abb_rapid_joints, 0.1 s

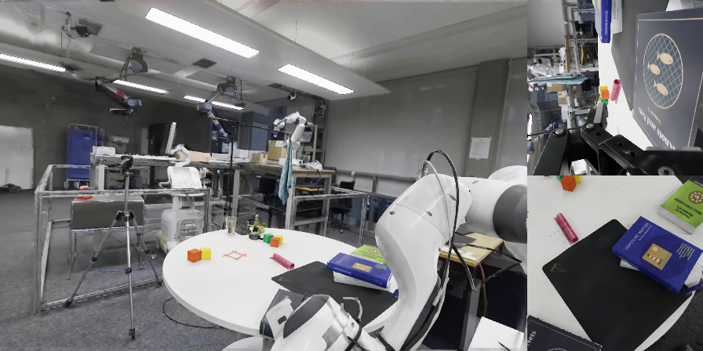R joints 61 57 -1 -83 -57 83 56, 470 356 112, 48 -84 -24, -10 22 -97, 87. Camera 68 939 549, 73 -67 -7, -67 -74 8
MoveAbsJ [61.2,56.7,-0.8,-83.0,-56.9,83.0,56.3], vmax, fine, tool0;
g_MoveTo 87.3;

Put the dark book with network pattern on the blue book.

MoveAbsJ [65.0,67.5,-2.1,-70.7,-58.5,77.5,54.3], vmax, fine, tool0;
g_MoveTo 87.6;
